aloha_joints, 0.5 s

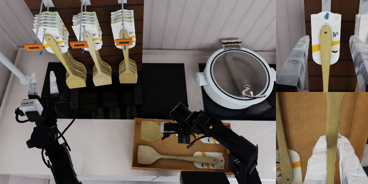R joints 49 130 -131 74 -2 -42, 301 -4 129, 10 20 -98, 99 -2 10, 16. L joints 32 80 -62 -50 -21 -15, 364 454 501, 91 12 40, 13 -99 0, 49. Camera 72 161 1042, 42 2 -91, 3 -100 0
[0.555, 1.391, -1.086, -0.867, -0.359, -0.254, 0.48, 0.849, 2.268, -2.293, 1.289, -0.040, -0.730, 0.16]

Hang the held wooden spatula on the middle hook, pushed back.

[0.559, 1.391, -1.083, -0.863, -0.363, -0.256, 0.49, 0.855, 2.264, -2.299, 1.293, -0.037, -0.728, 0.00]
